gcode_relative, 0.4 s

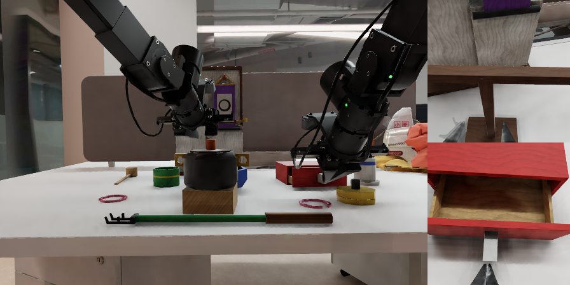R 499 -220 29, 70 4 -72, 6 -100 0, 0. L 607 30 117, 88 -20 -42, -22 -98 0, 28. Camera -32 -14 118, 100 3 -3, 3 -100 -2

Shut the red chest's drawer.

T1 G91 G1 X22.3 Y1.8 Z-0.5
T2 G91 G1 X0.0 Y0.0 Z0.0 A0.0 B0.0 C0.0 S28.3
